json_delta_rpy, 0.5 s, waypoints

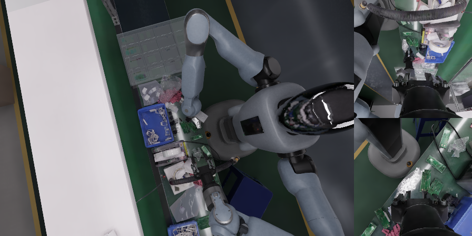R 299 -144 46, -7 8 -99, 79 61 0, 34. L 358 50 368, 0 -71 -70, 100 0 0, 45. Camera 436 -23 1200, -4 -13 -99, -96 27 0

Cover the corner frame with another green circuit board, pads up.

{"right": {"position": {"x": 8.6, "y": 41.9, "z": -14.7}, "rotation": {"roll": 0.2, "pitch": -0.1, "yaw": -8.6}, "grip": 0.34}, "left": {"grip": 0.43}}
